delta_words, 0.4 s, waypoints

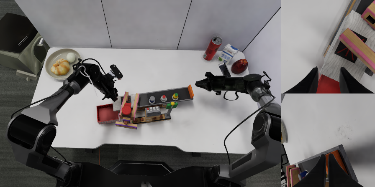R 264 721 380, -69 64 34, 57 77 -28, 0. L -130 719 333, 25 97 7, 57 -9 -81, 25. Camera 859, -1 91 42, 100 1 0

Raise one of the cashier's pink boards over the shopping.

R right 0 open 1 L right 45 up 27 away 2 tipnear 3 ccw 31 tipleft 5 open 5
